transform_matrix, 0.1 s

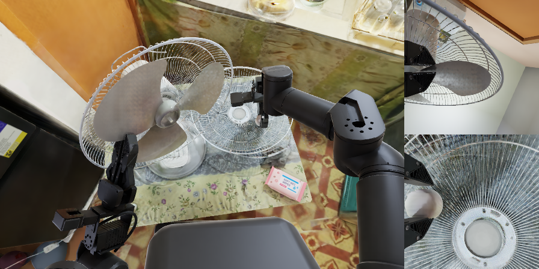R 535 -222 43, -10 -15 -98, 99 5 -11, 47. L 314 197 406, 88 -22 42, -41 -81 42, 11. Camera 143 21 898, 35 1 -94, 2 -100 0
right matrix: -0.065 0.992 -0.104 0.535 0.987 0.049 -0.152 -0.222 -0.146 -0.112 -0.983 0.043; gripper: 0.047
left matrix: -0.251 -0.408 0.878 0.314 0.542 -0.811 -0.222 0.197 0.802 0.420 0.424 0.406; gripper: 0.011

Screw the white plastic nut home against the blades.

right matrix: -0.057 0.994 -0.098 0.536 0.989 0.042 -0.144 -0.219 -0.139 -0.105 -0.985 0.059; gripper: 0.032
left matrix: -0.249 -0.408 0.878 0.314 0.542 -0.811 -0.222 0.197 0.803 0.420 0.423 0.406; gripper: 0.000
